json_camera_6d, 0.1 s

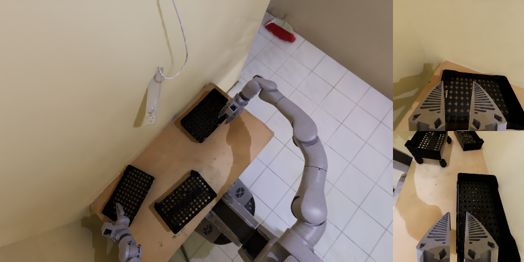R 167 -73 1265, -36 45 82, -71 -70 8, 45. L -471 465 1169, -54 -21 82, 42 -91 4, 84. Camera 1366, -1 -23 -97
{"right": {"position": [0.167, -0.073, 1.265], "rotation": [-0.605, 0.554, -0.572, -0.711, -0.699, 0.077], "gripper": 0.045}, "left": {"position": [-0.471, 0.465, 1.169], "rotation": [-0.731, -0.369, -0.574, 0.423, -0.905, 0.044], "gripper": 0.084}}

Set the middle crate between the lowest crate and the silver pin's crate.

{"right": {"position": [0.160, -0.066, 1.275], "rotation": [-0.606, 0.551, -0.574, -0.711, -0.699, 0.079], "gripper": 0.045}, "left": {"position": [-0.471, 0.465, 1.169], "rotation": [-0.731, -0.368, -0.574, 0.422, -0.906, 0.043], "gripper": 0.085}}
